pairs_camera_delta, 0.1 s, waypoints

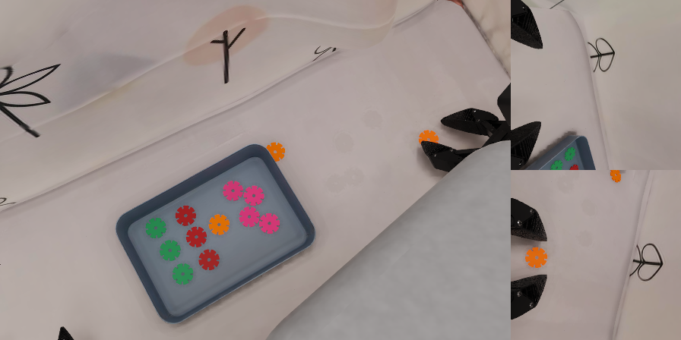R 278 -55 885, -47 -24 85, 68 -71 18, 45. L -299 209 755, -13 -63 76, 99 -15 4, 92. Camera 880, 0 -25 -97

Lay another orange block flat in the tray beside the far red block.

R: position x=+1 y=+7 z=+22 rotation rx=-0.2 ry=+0.1 rz=+0.2 grip=+1
